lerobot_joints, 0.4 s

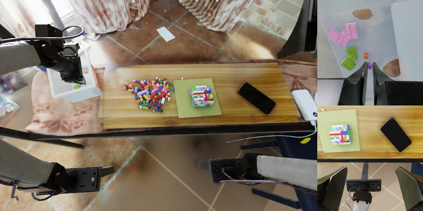R joints -12 85 111 -87 -5 -10, 273 -359 317, 49 -1 -87, -2 -100 0, 87. L joints 1 110 72 -30 0 -2, 400 314 31, 38 0 -92, 5 -100 2, 9. Camera 55 2 557, 37 -4 -93, -6 -100 3
{"right_j1.pos": -12.1, "right_j2.pos": 85.2, "right_j3.pos": 111.4, "right_j4.pos": -87.5, "right_j5.pos": -5.4, "right_j6.pos": -9.8, "right_grip.pos": 100, "left_j1.pos": 1.2, "left_j2.pos": 109.9, "left_j3.pos": 72.5, "left_j4.pos": -30.4, "left_j5.pos": 0.3, "left_j6.pos": -2.0, "left_grip.pos": 10}

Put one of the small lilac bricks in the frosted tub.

{"right_j1.pos": -12.1, "right_j2.pos": 85.2, "right_j3.pos": 111.4, "right_j4.pos": -87.5, "right_j5.pos": -5.4, "right_j6.pos": -9.8, "right_grip.pos": 100, "left_j1.pos": 1.2, "left_j2.pos": 109.1, "left_j3.pos": 71.5, "left_j4.pos": -29.2, "left_j5.pos": -1.1, "left_j6.pos": -2.4, "left_grip.pos": 0}
